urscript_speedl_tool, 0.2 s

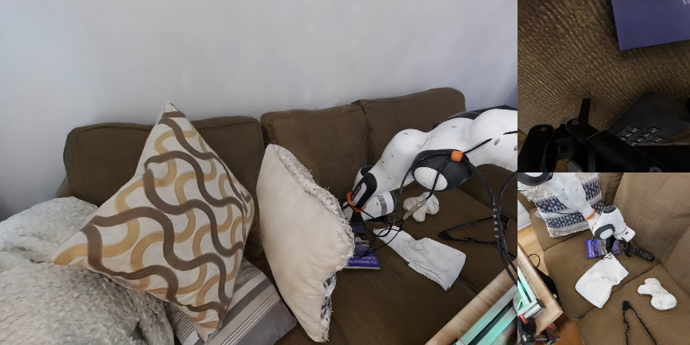R 501 862 926, 18 93 30, -97 11 24, 88. Camera 858, 4 57 82, 100 -6 0

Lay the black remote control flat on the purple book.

speedl(in_tool([0.027, -0.030, -0.017, 0.19, 0.24, 0.53]), a=5)
rq_move(17)
